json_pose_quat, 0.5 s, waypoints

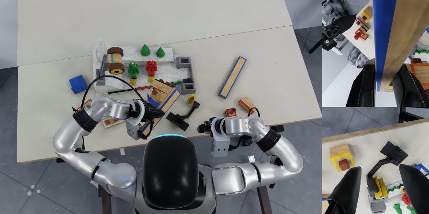R 178 -124 93, 15 33 -93, -5 94 33, 44. L 222 29 174, 11 -71 -69, 57 62 -54, 16. Camera -32 36 1013, 31 -1 -95, -4 -100 0
{"right": {"position": [0.178, -0.124, 0.093], "rotation": [0.076, -0.012, 0.983, 0.166], "gripper": 0.044}, "left": {"position": [0.222, 0.029, 0.174], "rotation": [0.168, 0.256, 0.883, -0.356], "gripper": 0.016}}

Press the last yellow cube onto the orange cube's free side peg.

{"right": {"position": [0.194, -0.159, 0.067], "rotation": [0.123, -0.114, 0.986, 0.017], "gripper": 0.045}, "left": {"position": [0.221, 0.029, 0.175], "rotation": [0.170, 0.251, 0.884, -0.355], "gripper": 0.001}}
